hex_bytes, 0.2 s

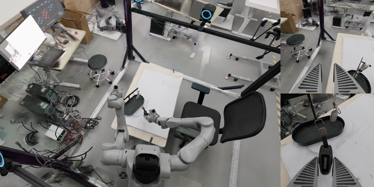R 89 1410 579, -39 77 51, 88 13 46, 42. L -177 1231 781, 9 64 76, 99 0 -11, 35. Camera 1500, 2 86 51, 100 -2 0

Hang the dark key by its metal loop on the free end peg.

8B36FE88285597C7C9FFF7F97FB7FB807804801B28
